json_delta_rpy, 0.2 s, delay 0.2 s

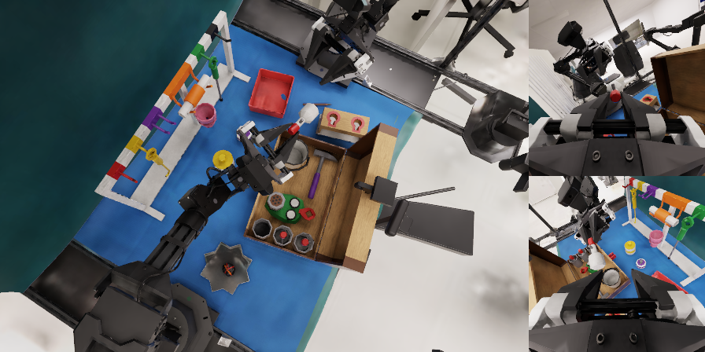R -24 -204 286, 30 83 -47, 88 -43 -19, 50. L -41 -65 260, -35 -93 11, -86 27 -44, 18. Camera -118 201 891, 12 -22 -97, -87 -49 0

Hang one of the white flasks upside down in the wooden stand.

{"right": {"position": {"x": -10.1, "y": 19.5, "z": 1.3}, "rotation": {"roll": 7.1, "pitch": 0.6, "yaw": 1.1}, "grip": 0.82}, "left": {"position": {"x": 5.2, "y": 14.2, "z": 3.6}, "rotation": {"roll": -7.5, "pitch": -2.8, "yaw": -1.0}, "grip": 0.07}}
